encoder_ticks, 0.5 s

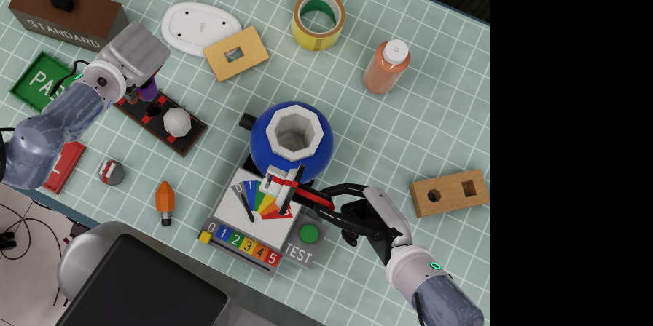R joints 43 -50 50 -101 120 26 -100, 395 -66 295, -4 100 1, 70 3 -71, 25, tips -13 72 144, -28 112 142, -27 76 81, -46 83 80, -63 89 75. L joints -49 -61 -35 -107 -20 48 99, 455 272 183, -13 -11 -99, 99 -7 -12, 35, tips 13 67 143, 28 118 142, 26 80 79, 43 81 74, 61 89 69. Camera 230 -36 1109, 19 10 -98, 47 -88 0
2537,1474,2616,902,3417,2347,914,25,-13,72,144,-28,112,142,-27,76,81,-46,83,80,-63,89,75,1487,1349,1648,830,1823,2592,3178,35,13,67,143,28,118,142,26,80,79,43,81,74,61,89,69

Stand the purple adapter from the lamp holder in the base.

2537,1474,2616,902,3417,2347,914,0,-13,72,145,-28,112,142,-27,76,81,-46,83,80,-63,89,75,1593,1206,1688,887,2120,2587,3155,0,13,66,143,28,117,141,26,80,79,43,81,74,61,89,69
